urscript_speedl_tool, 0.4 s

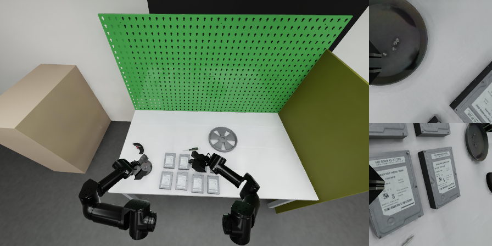R 41 1220 519, -69 68 24, 33 0 95, 0. L -349 1235 456, 24 94 24, 71 0 -71, 12. Camera 1299, 0 79 62, 100 0 0

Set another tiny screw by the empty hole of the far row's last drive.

speedl(in_tool([0.000, 0.000, 0.000, 0.00, 0.00, 0.00]), a=5) # right
rq_move(255) # right
speedl(in_tool([-0.026, -0.016, 0.007, -0.01, -0.01, -0.02]), a=5) # left
rq_move(228) # left
